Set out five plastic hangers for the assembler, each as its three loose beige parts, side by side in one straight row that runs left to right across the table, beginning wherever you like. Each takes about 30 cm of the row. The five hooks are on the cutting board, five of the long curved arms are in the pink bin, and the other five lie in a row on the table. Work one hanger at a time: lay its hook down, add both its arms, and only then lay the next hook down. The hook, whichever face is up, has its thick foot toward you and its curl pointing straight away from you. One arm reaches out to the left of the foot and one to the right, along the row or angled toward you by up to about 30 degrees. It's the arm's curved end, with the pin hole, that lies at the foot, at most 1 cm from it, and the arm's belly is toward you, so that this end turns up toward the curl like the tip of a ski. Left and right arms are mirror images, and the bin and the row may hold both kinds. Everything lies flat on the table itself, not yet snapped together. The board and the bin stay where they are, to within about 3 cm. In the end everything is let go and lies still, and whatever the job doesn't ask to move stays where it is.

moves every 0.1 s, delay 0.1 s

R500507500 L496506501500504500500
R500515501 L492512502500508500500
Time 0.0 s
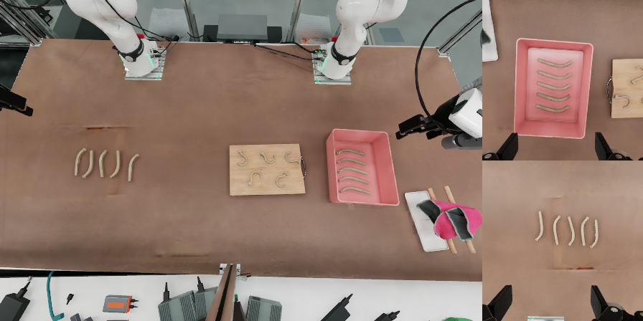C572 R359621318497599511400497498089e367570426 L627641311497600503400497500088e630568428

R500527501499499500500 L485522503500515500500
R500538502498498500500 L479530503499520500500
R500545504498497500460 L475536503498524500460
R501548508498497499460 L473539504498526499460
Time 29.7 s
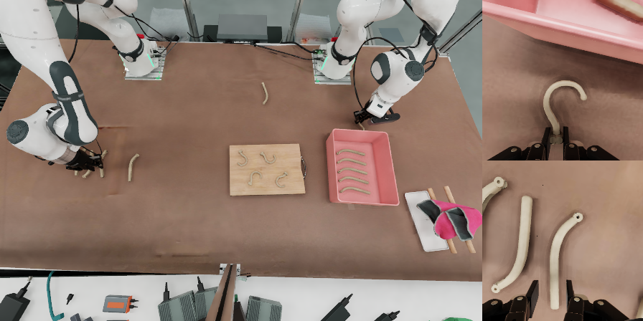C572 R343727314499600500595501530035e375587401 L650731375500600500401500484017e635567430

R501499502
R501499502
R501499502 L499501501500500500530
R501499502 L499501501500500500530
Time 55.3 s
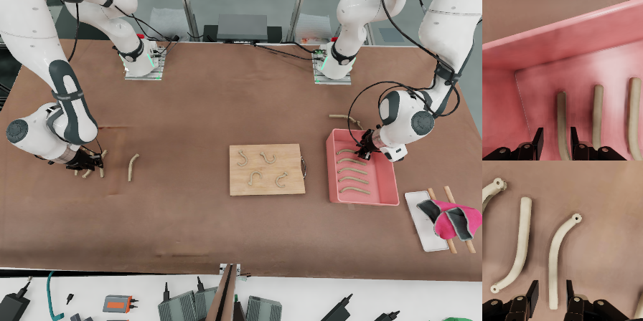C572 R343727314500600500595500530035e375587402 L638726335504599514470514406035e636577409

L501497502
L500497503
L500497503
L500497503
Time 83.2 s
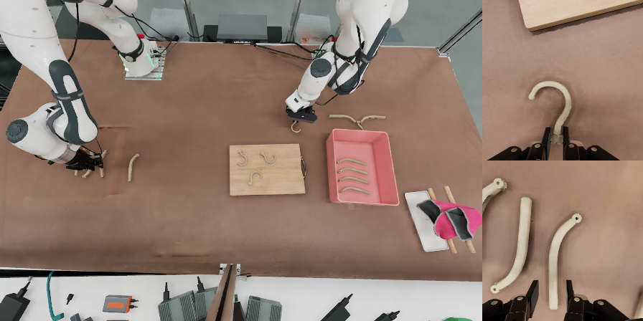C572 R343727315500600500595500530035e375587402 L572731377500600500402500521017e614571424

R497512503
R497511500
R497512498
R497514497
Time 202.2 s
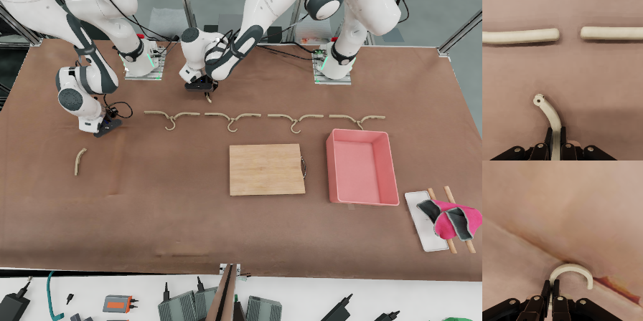C572 R342732378477592530420500440008e368572422 L460733416501600501400501505012e562608427

L498499498
L501498499
L502498500
L503498500
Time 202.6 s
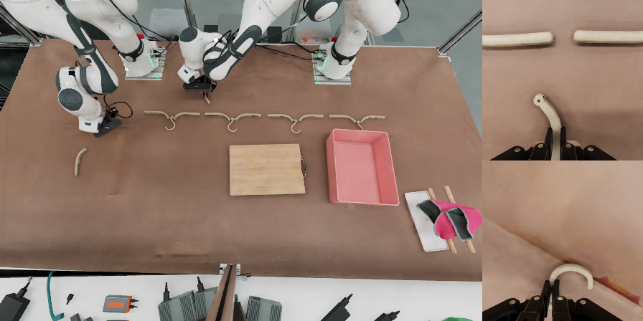C572 R342732378477592530420500440008e368572422 L458733415500600500400500505012e562610428

L503498501
L503498501
L503498501
L503498501
L503498501
L503498501
L503498501
R499501501500501500530 L503499501500500500529
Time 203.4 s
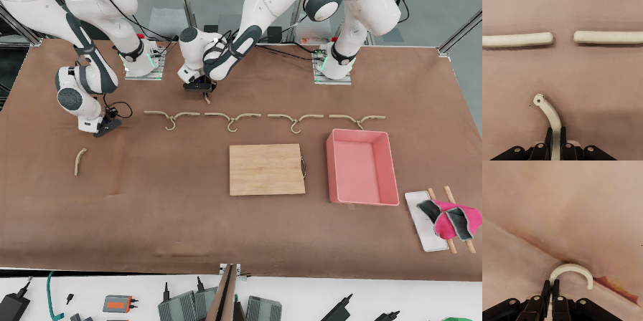C572 R342732377477593530420500440008e368572423 L458733415500600500400500505012e562610428

R499501501500501500530 L503499501500500500529
R499499501500501500530 L503497501500500500529
R500498501500500500519 L503496501500500500517
R500495501500500500508 L502493501500500500505
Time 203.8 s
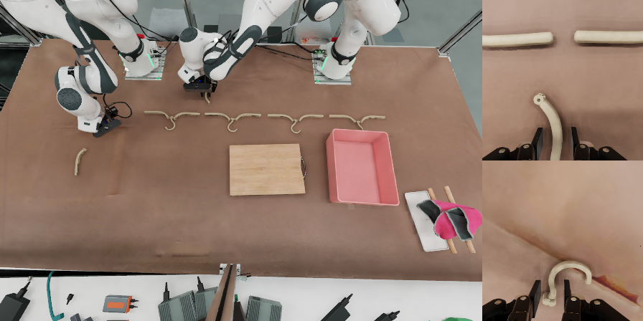C572 R342732377477593530420500440034e367572423 L459733415500600500400500505038e562609428

R501492501 L502490501
R499487498500501499500 L506485500
R497483496 L511481500
R493478488499504498500 L521477498
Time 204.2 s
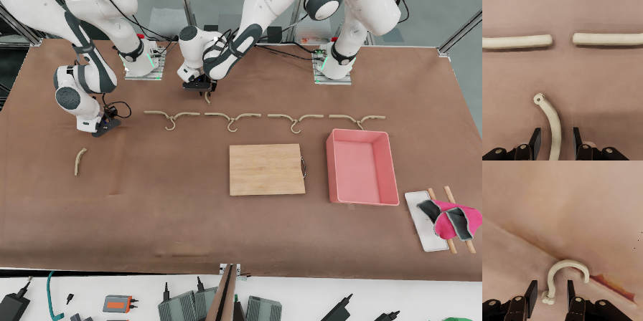C572 R342730376477593529420500440038e367571424 L458731415500600499400500505041e563608428

R490475481497506497500 L530475496
R486478472496509496500 L539474494
R485483467495511495500 L544474493
R484491463495512494500 L546476494
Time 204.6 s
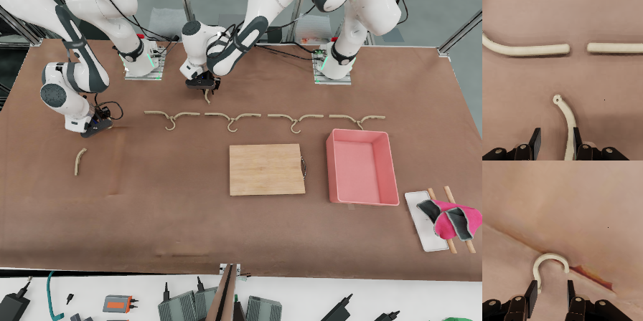C572 R338724370480594526418498443038e366570428 L465725413502600498400502505041e567601428

R484498461495512494500 L546478496502501502500
R483503460495512495500 L546480497503501503500
R482509458496512495500 L546481498503501503500
R482513456496512496500 L545481498503501503500
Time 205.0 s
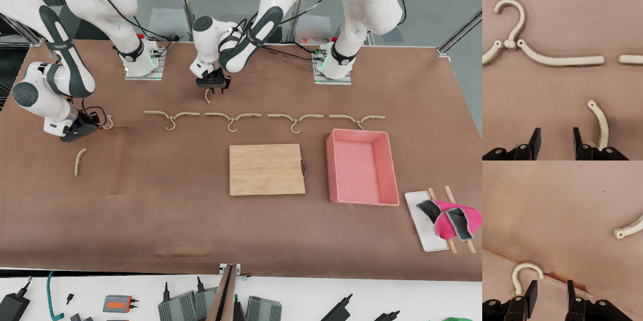C572 R332719360487597520412498453038e364570427 L478719409503600497400503504041e575591428

R481515454496511496500 L545481497503501503500
R481517453495511496500 L543480497503501503500
R482517452494511496500 L543480497503501503500
R482517451494511496500 L542479497502501504500
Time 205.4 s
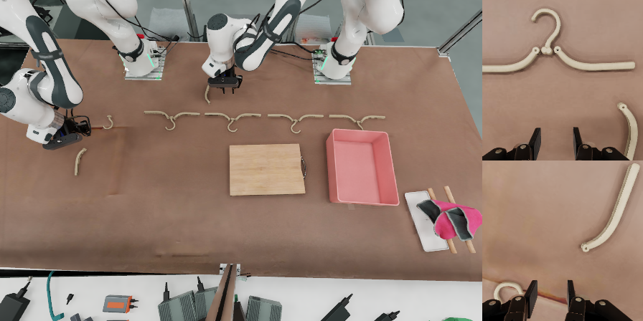C572 R326718349493599515407499462038e362573422 L491715407504600498400504504041e584583429

R483517450493511496500 L541479497502501504500
R484519450493511496500 L541479496502501504500
R484521449493511497500 L541479496502501504500
R485526453494510497500 L540479495501501504500
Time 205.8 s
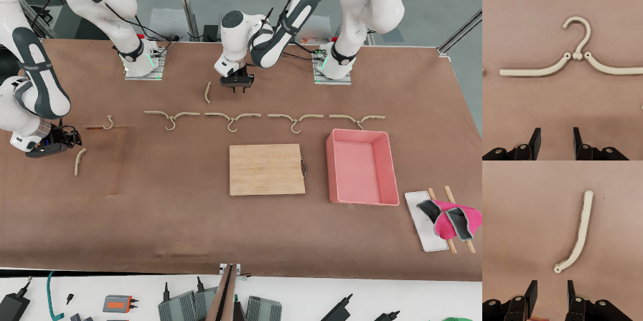C572 R319718337497600508404499472038e360577415 L503710404504600499400504504041e593576432

R487531456494510497500 L540479495501501504500
R491532463495508497500 L538479495501501504500
R495531469496506498500 L534480496501501505500
R498528476497504498500 L527483497501501505500
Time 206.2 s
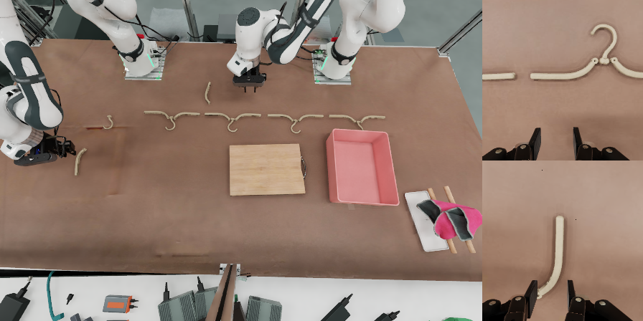C572 R314721327498600502402499480038e358581409 L516706402504600500400504504041e602570437

R502523482498503498500 L521485498500501504500
R505519486499502498500 L516487498500501504500
R506517489 L512488499500501504500
R506516490 L509489499501502504500
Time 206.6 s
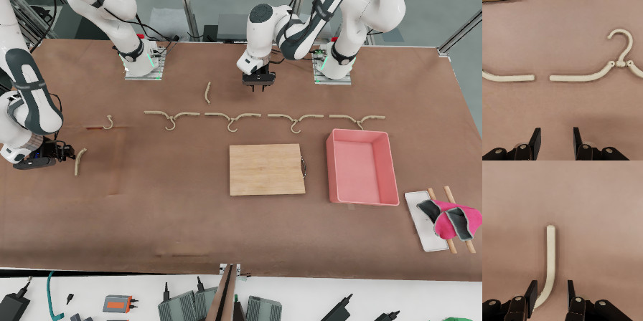C572 R312723324498600501402498482038e357584407 L524703400504600499400504504041e608567441

R506517491 L506490499501502504500
R506517492 L505491499501501504500
R505516493 L505491498501501504500
R502512494 L505491498501501504500
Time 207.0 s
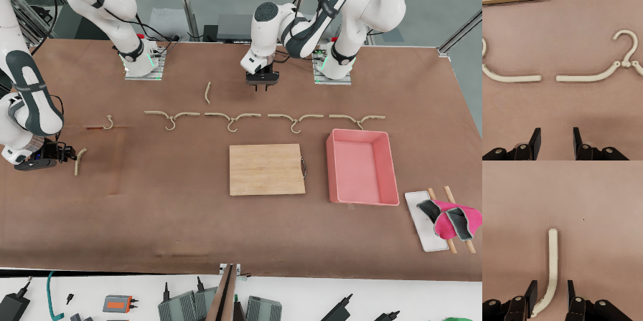C572 R314725323500600500401500483038e357585405 L527701400504600499400504504041e611567444

R500507496 L506490498501501504500
R500501498 L503491498501501504500
R500497500 L501492499501501504500
R501495501 L499493499501501504500
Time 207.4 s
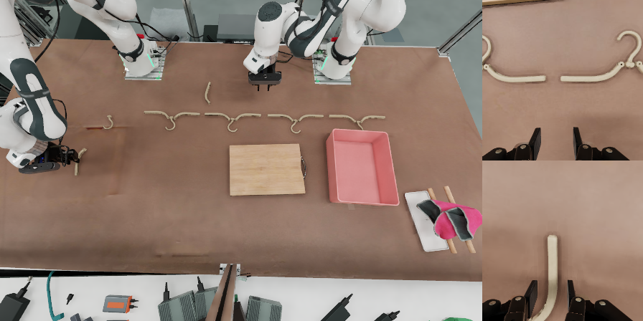C572 R314728322500600500401500483038e356587403 L529701400503600499400503504041e612566445

R501496502 L497493499501501504500
R501496503 L497494499501501504500
R501496503 L496494499501501504500
R501496503 L497494498500501503500
